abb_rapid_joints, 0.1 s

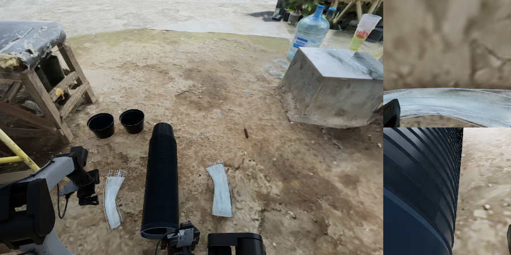R joints 84 116 29 51 65 45, 183 -2 40, 93 26 -25, 21 -96 -19, 98. L joints 12 103 69 -56 7 -95, 312 355 58, 2 -12 -99, 96 28 -1, 97. Camera -73 -35 861, 70 -2 -71, -1 -100 3
T_ROB_R: MoveAbsJ [84.3,115.7,28.5,50.8,64.5,44.6], vmax, fine, tool0;
T_ROB_R: g_MoveTo 97.7;
T_ROB_L: MoveAbsJ [11.7,103.0,68.8,-56.0,6.9,-94.7], vmax, fine, tool0;
T_ROB_L: g_MoveTo 97.3;

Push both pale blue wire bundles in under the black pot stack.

T_ROB_R: MoveAbsJ [87.7,104.6,30.3,30.3,60.6,59.5], vmax, fine, tool0;
T_ROB_R: g_MoveTo 98.2;
T_ROB_L: g_MoveTo 97.7;
